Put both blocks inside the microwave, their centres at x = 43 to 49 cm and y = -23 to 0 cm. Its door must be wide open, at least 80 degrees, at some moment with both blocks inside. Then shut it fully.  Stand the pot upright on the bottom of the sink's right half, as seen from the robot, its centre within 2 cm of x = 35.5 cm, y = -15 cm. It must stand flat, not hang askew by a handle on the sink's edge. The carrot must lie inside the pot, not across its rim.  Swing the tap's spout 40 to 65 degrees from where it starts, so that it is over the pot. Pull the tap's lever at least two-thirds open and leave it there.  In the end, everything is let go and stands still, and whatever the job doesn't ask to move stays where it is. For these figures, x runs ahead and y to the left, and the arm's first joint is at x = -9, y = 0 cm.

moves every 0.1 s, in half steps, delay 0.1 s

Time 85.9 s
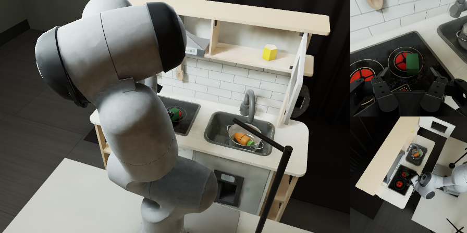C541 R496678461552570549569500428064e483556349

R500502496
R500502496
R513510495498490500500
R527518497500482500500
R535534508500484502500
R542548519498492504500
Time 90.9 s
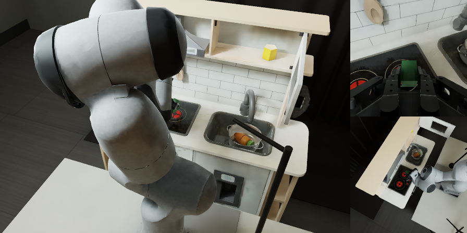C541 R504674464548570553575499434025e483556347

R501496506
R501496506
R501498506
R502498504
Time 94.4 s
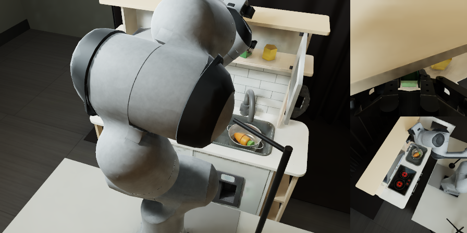C541 R564620471553564555574497433025e498558329

R503506512506496503490
R499506506506496503490
R496506504504496502490
R496506504504496502490
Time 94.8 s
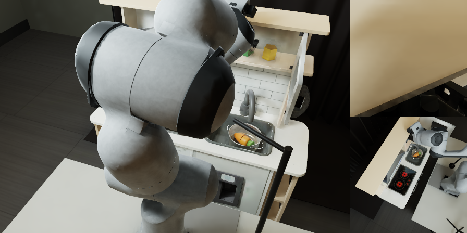C541 R565620473554563556574497433025e499557332

R496506504504496504490
R496506502504496504519
R496506502502498502519
R494506499502498502519
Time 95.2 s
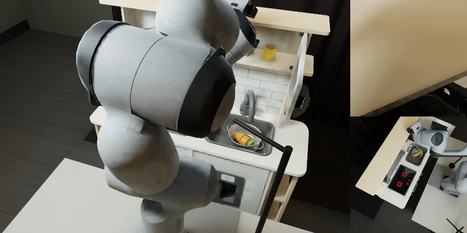C541 R565620473552563558575499433032e499557333

R492504499500498502512
R494496497
R496490498
R496490498
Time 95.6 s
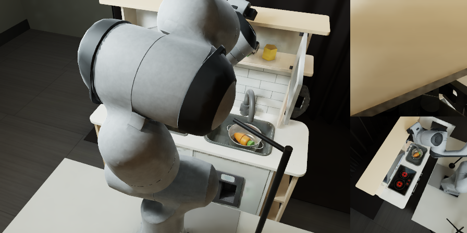C541 R565621473551563558575499434043e499557333

R496490498
R496490498
R496490498
R496492498
R498492498
R498496498
hold
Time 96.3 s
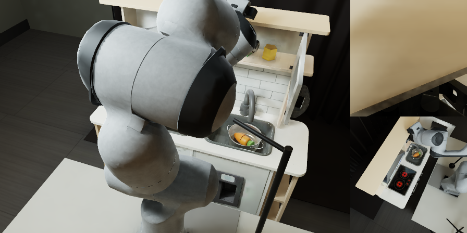C541 R565620473551563559575500434043e499557333

hold
R500504498
R500504496
R500504496
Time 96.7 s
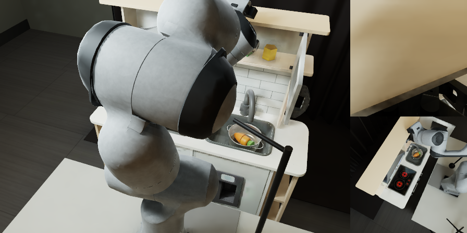C541 R564620473551563559575500434043e499557332

R500504498
hold
hold
hold
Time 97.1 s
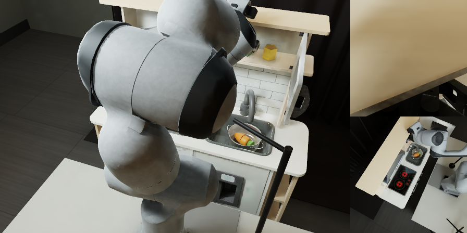C541 R565620473551563558575499434043e499557332

R482490478
R463478457
R436466426
R413454401
R419440380502496498500
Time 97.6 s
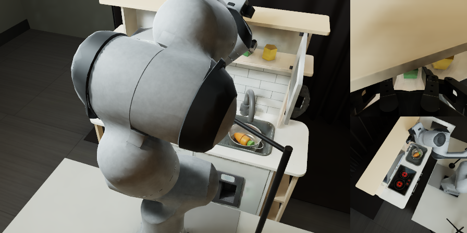C541 R559617467551565557575499434043e498562322

R433428367502494498500
R479410367500488502491
R517394373498482504491
R546384381497478506484
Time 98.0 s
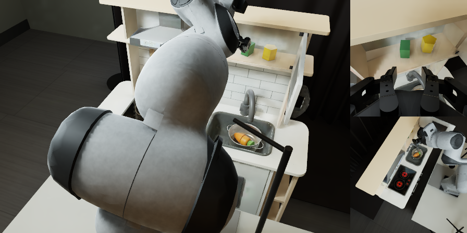C541 R553606448548567557578497438035e499575300

R559376390497476506492
R570374397495478505486
R578374402496478504492
R597396409496480504486
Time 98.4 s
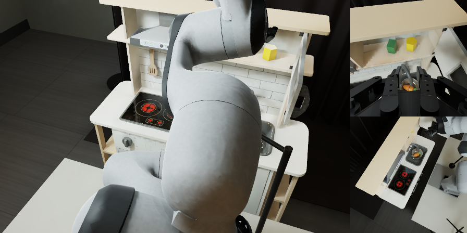C541 R562591431537571560586499449020e506589287

R613418412494482503493
R634448417494482503486
R646468420494484503493
R645484426496484504487
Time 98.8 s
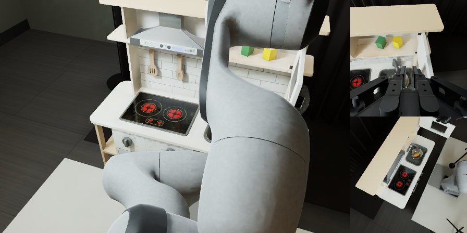C541 R576585418528574561592498460009e512594285

R637492429496486504494
R594518453498494502494
R556540470
R519556488502506496500
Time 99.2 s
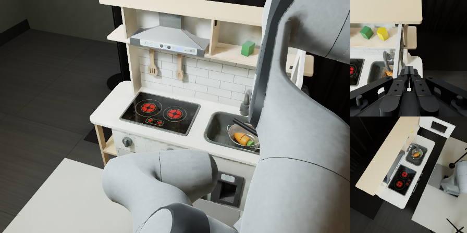C541 R594591410517578561595502470001e519597285

R503566494503508494500
R475546503505510489499
R459524509510514487499
R440502515512516485499
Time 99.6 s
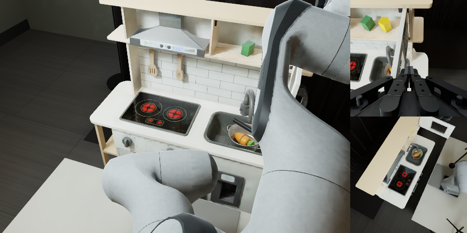C541 R589600412513578561597504474001e520600283

R429490518512520485499
R426486530514520485499
R427486542516520486499
R433486559518520486499
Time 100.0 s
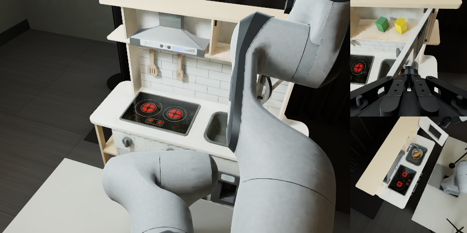C541 R575601418514576564597503475001e516603281

R439488571520518486499
R452488585522518486499
R465486597522518486499
R481486611520516486499
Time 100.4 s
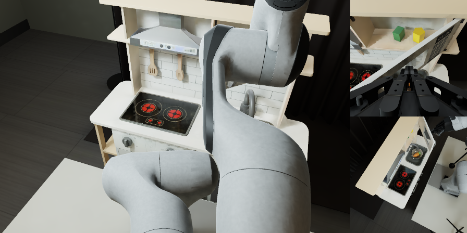C541 R561602431518568571596503473001e516601282

R494486624518516486499
R512486624516516488499
R524486622514514487499
R535488599509514489499
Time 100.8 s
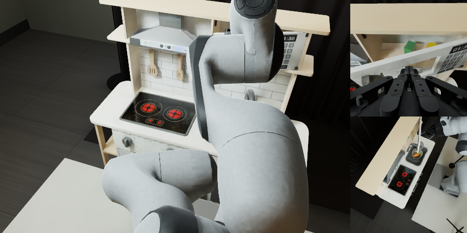C541 R556602444520562576596503472001e518594286

R541484579507514491499
R545478562507512491499
R546472552509512491499
R542472539507512491499
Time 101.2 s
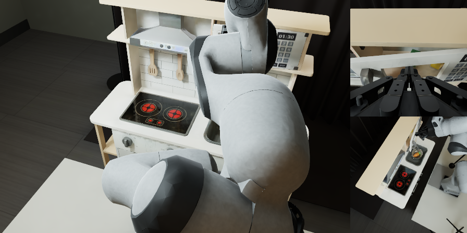C541 R557604455521561577596502472001e520584294

R539472529507512491499
R536470522507512491499
R534470520507510491499
R532470518507510493499
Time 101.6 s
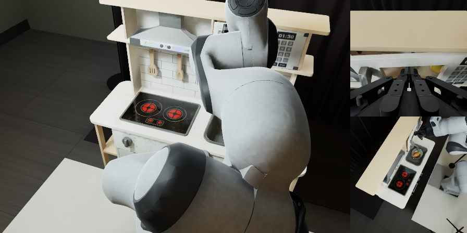C541 R557604456522560577596502471001e520582296

R532470518507510493499
R530472518505510493499
R525474513505508495499
R517478508504506496499
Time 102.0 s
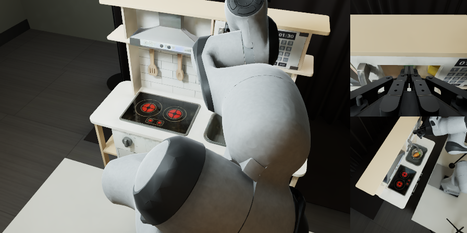C541 R560603457525559577595501469001e520580298

R500500500500500500499
hold
hold
hold
R489496477500500500527
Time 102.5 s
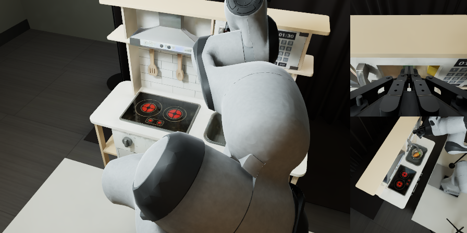C541 R560603458525559577595501468001e520580298

R475490453500500500527
R464486427500500500540
R455480404500500500540
R449484385500500502540
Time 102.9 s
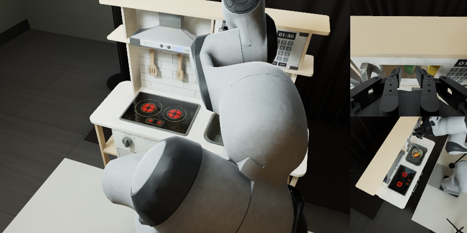C541 R559600456527559576595499468034e519582296

R436498378500498504540
R439518402499496506531
R446530429497494506518
R455538453495492505505
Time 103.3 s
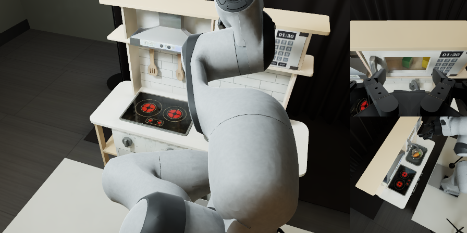C541 R555594444529556577594499465084e516592287

R463540468493492505500
R467538472493492505500
R469538474493492505500
R473530475496494504500
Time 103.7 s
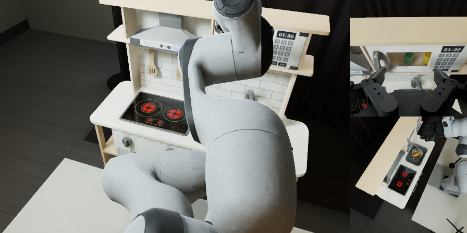C541 R554596443527558577594500466084e515595284

R480518478
R488506482
R495498489
R500496498
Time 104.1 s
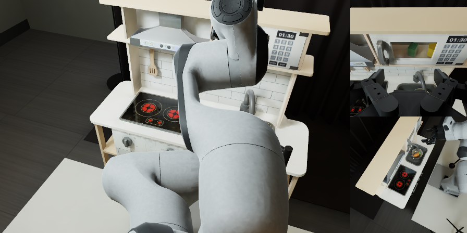C541 R551599440525559577595501468084e513599282

R502496502
R503498506
R503500506
R503500506
R503500506
R503500506
R503500506
R503500506
R503500506
R503500506
R503498506
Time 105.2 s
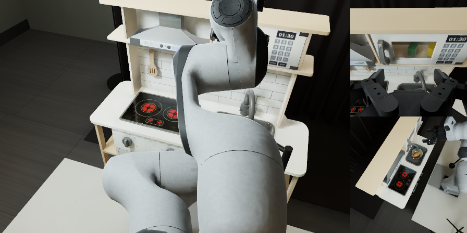C541 R550599439525559577595501468084e513600281

R503496506
R504496504
R502494504
R500496504
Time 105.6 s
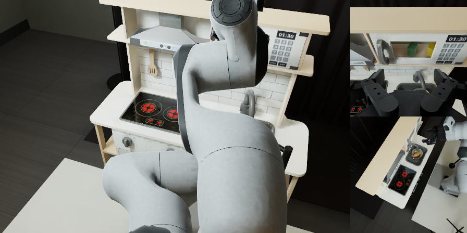C541 R551599439525559576595501468084e513599282

R500496502
hold
hold
hold
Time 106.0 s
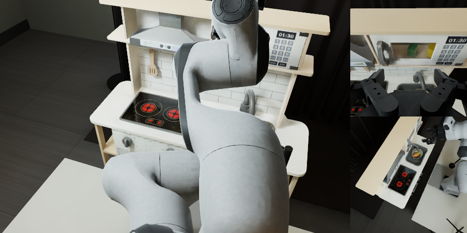C541 R551599440525559577595501468084e513599282

done
